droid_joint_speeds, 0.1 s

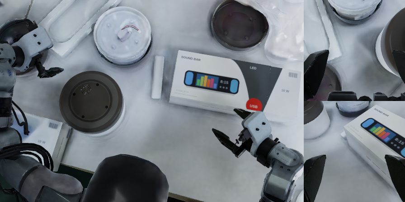R joints -23 -42 -18 -20 17 53 76, 274 -151 182, 39 78 -49, 83 -53 -17, 72. L joints -40 76 1 20 -10 36 -81, 308 317 181, 45 -39 -80, -71 -71 -5, 82. Camera 105 -11 978, 20 6 -98, 30 -96 0

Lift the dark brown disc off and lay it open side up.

[-0.32, -0.04, 0.73, 0.50, 0.37, -0.69, -0.19, 0.13, 0.42, 0.50, -0.24, 0.28, -0.72, -0.84, 0.07, 0.06]
